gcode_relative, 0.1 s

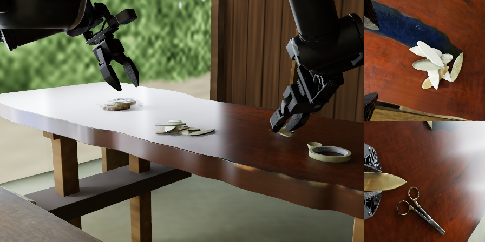R 548 -250 30, 37 61 -70, 86 -51 1, 29. L 391 176 103, 17 -49 -86, -94 -34 1, 92. Camera -432 -838 300, 70 68 -22, 70 -72 0

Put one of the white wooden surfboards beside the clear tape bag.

T1 G91 G1 X-8.6 Y-6.3 Z-1.3 A-0.5 B0.4 C1.6 S18.1
